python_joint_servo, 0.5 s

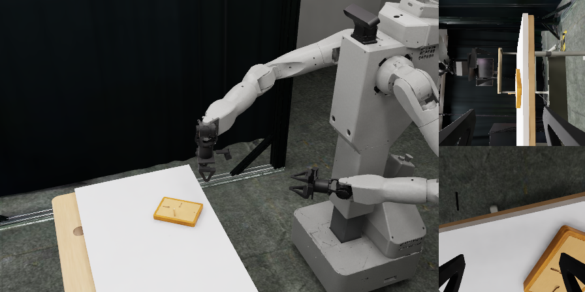R joints -73 -12 78 50 24 38 84, 756 -7 112, 2 -2 -100, 25 97 -1, 89. L joints -21 44 -31 -117 -65 10 -15, 408 102 45, 85 -52 0, 0 0 -100, 63. Torso joints -402. Base. Head 0 29. Camera 1256 1497 1328, -29 -77 -56, -94 35 0
right.servo_j([-1.274, -0.216, 1.359, 0.881, 0.421, 0.671, 1.457])
right.gripper.move(0.089)
left.servo_j([-0.364, 0.760, -0.540, -2.046, -1.131, 0.179, -0.270])
left.gripper.move(0.063)
torso.move(-0.402)
base.move(0.000, 0.000, 0.000)
head.move(0.000, 0.504)

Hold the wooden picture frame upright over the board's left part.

left.gripper.move(0.064)
base.move(0.024, 0.004, 0.000)
